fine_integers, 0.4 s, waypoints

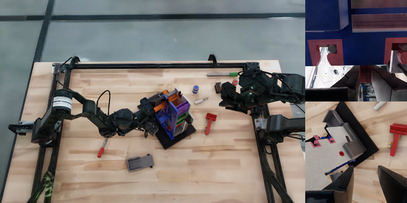R 60 -243 219, 14 57 -81, -16 -79 -59, 28. L 108 -23 136, 52 -85 2, 3 0 -100, 13. Camera -310 11 1041, 43 1 -90, 0 -100 -1
6030,-24287,21920,-25056,2598,-1133,2794,10801,-2271,13551,-5062,18908,-19148,1279

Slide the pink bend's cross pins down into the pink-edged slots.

6020,-24282,21931,-25053,2601,-1108,2846,10921,-2216,13450,-5109,18874,-19164,2870
